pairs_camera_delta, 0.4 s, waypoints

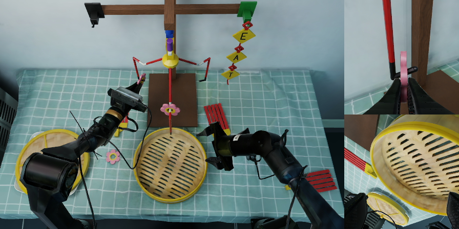R 103 99 793, -57 14 81, 31 95 6, 77. L -121 -99 900, 44 -74 51, 89 42 -16, 6. Camera 949, -1 -41 -91

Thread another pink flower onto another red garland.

R: position x=+0 y=+0 z=+0 rotation rx=-0.1 ry=+0.0 rz=+0.1 grip=+1 | L: position x=-11 y=-6 z=+0 rotation rx=+6.2 ry=-15.2 rz=+3.0 grip=-6
